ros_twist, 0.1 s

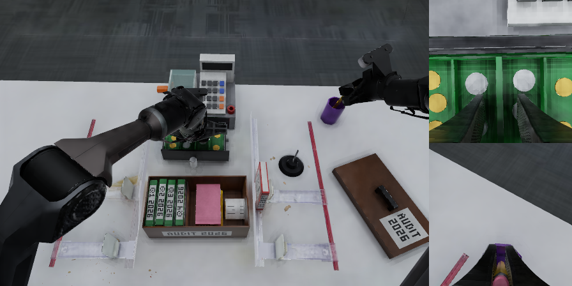R 533 -374 126, 58 38 -72, 53 -85 -2, 7. L 445 10 48, 33 -2 -94, -3 -100 1, 27. Camera 13 -38 692, 54 0 -84, 0 -100 0

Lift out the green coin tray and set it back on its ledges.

right_twist: {linear: {x: 0.000, y: 0.000, z: 0.000}, angular: {x: 0.00, y: 0.00, z: 0.00}}
right_gripper: {position: 0.000}
left_twist: {linear: {x: 0.000, y: 0.000, z: 0.000}, angular: {x: 0.06, y: -0.03, z: 0.02}}
left_gripper: {position: 0.000}
